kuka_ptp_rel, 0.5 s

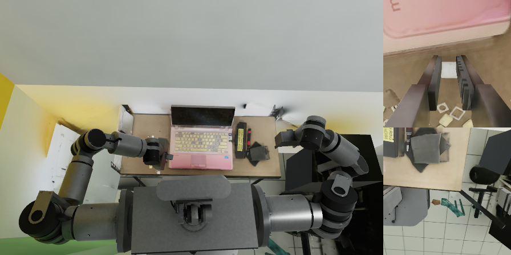R joints 145 -51 41 117 72 -115 -117, 298 -440 248, 1 1 -100, 2 -100 -1, 78. L joints 12 96 45 -77 -89 37 15, 317 123 13, -3 -14 -99, -98 21 0, 13. Camera -29 14 1351, 37 -3 -93, -4 -100 1

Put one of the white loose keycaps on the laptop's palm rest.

L: PTP_REL {A1 -4.43, A2 -0.92, A3 -1.57, A4 -5.92, A5 0.83, A6 1.63, A7 -7.20}
L: GRIP(6.8)
